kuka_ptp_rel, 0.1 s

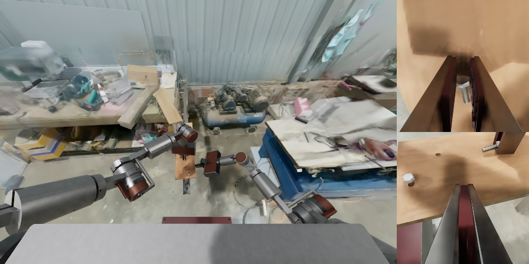R joints 125 -85 -122 -51 75 59 -78, 483 0 837, 14 79 -59, 98 -18 0, 0. L joints -128 -112 135 -37 -14 81 -41, 553 89 819, -2 1 -100, -8 -100 -1, 9. Torso joints 169. Base. Camera 64 2 1640, 67 -1 -75, 0 -100 1

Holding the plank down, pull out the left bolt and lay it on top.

L: PTP_REL {A1 -0.40, A2 0.73, A3 2.06, A4 0.13, A5 -1.97, A6 -0.55, A7 -0.54}
L: GRIP(0.0)
